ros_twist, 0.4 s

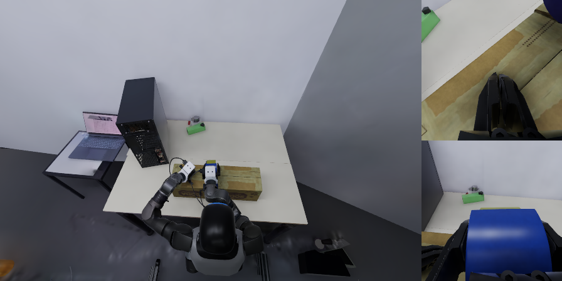R 356 40 261, 99 3 -13, 4 -100 6, 58. L 368 145 166, 67 -46 -59, -65 -74 -15, 3. Camera -127 14 1055, 64 4 -77, 5 -100 -1

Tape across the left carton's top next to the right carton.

right_twist: {linear: {x: 0.001, y: 0.000, z: -0.008}, angular: {x: 0.00, y: 0.00, z: 0.00}}
right_gripper: {position: 0.030}
left_twist: {linear: {x: 0.001, y: 0.000, z: 0.000}, angular: {x: 0.01, y: 0.00, z: -0.01}}
left_gripper: {position: 0.003}
